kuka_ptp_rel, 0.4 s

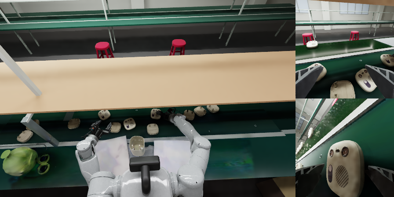R joints -34 -55 15 -50 116 24 10, 645 -149 39, 64 59 -49, 4 -67 -74, 78. L joints 96 -76 -121 -126 -5 49 -45, 458 301 240, 92 -28 -29, -29 -96 2, 79. Camera -105 -14 1142, 66 -2 -75, -5 -100 -2

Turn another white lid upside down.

R: PTP_REL {A1 0.98, A2 -2.73, A3 0.03, A4 2.53, A5 0.09, A6 0.25, A7 -0.59}
R: GRIP(66.0)
